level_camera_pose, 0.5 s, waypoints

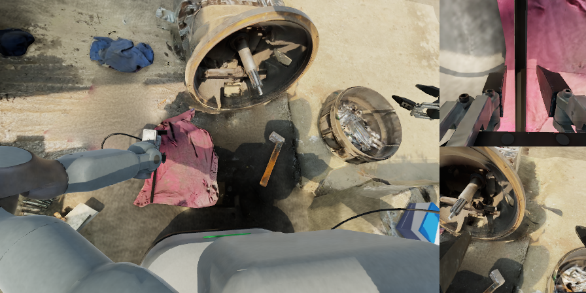R 635 478 307, -34 59 73, 91 0 42, 101. L -42 991 189, 9 97 21, 99 -8 -7, 30. Camera 1028, 21 95 23, 98 -22 0
R659620327466559573591500542101 L489748297509597521599492493030

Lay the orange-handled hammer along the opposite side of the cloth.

L482722295509597521599492493031
